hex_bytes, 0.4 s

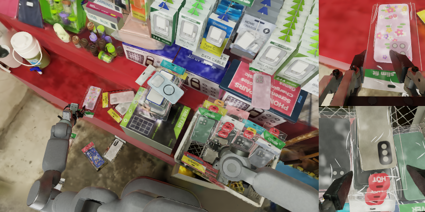R 276 996 158, 13 92 38, -95 0 32, 88. L -496 1339 455, 4 69 72, 98 13 -17, 38. Camera 1392, 0 95 32, 100 0 0

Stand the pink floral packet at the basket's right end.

8008008008008008000007F18B07767859D6766006
